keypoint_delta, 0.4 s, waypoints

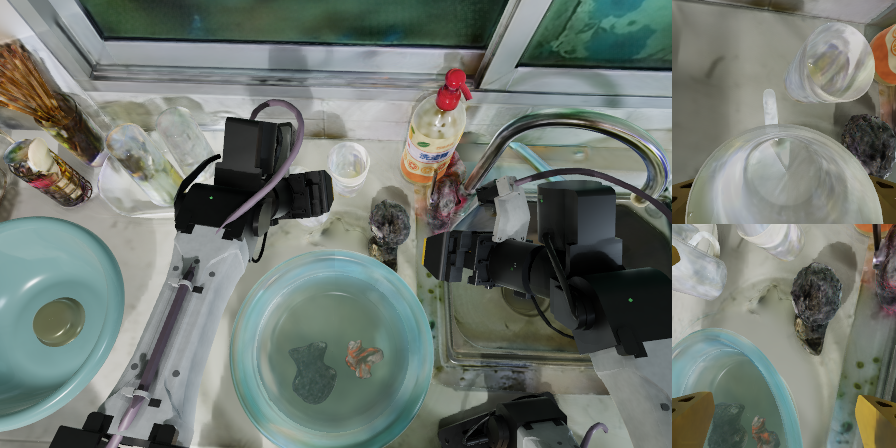R 162 564 181, -48 76 43, 87 46 15, 75. L -60 605 290, 28 82 50, 95 -30 -6, 69. Camera 768, 0 93 36, 100 0 0

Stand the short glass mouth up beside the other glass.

R513493487583566514596487510 L527554527444540492449487501
